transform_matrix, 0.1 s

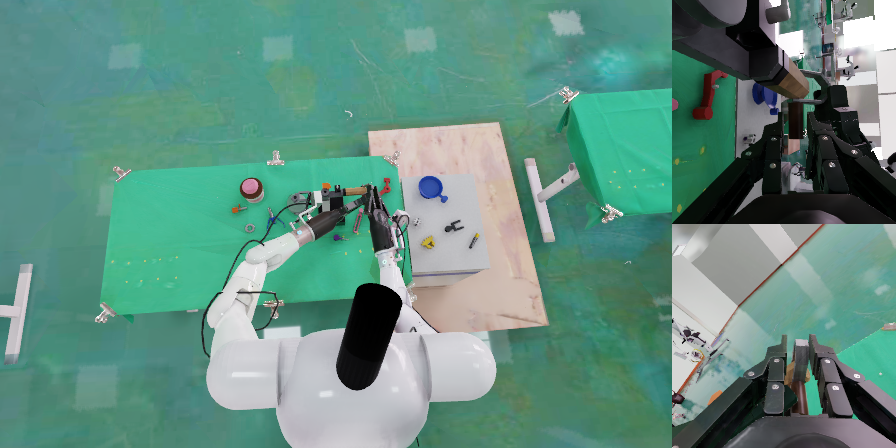R 551 -116 236, 99 11 -7, 4 -73 -68, 21. L 519 -79 206, 54 -79 -27, 2 -32 95, 23. Camera 55 30 1415, 30 -1 -95, -3 -100 0
right matrix: 0.125 0.036 0.991 0.551 -0.673 -0.731 0.112 -0.116 0.729 -0.681 -0.067 0.236; gripper: 0.021
left matrix: 0.840 0.016 0.543 0.519 0.519 -0.317 -0.794 -0.079 0.159 0.948 -0.275 0.206; gripper: 0.023

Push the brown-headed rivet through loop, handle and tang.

right matrix: 0.125 0.032 0.992 0.550 -0.675 -0.730 0.109 -0.117 0.728 -0.683 -0.069 0.234
left matrix: 0.839 0.016 0.543 0.519 0.520 -0.317 -0.794 -0.079 0.159 0.948 -0.274 0.206
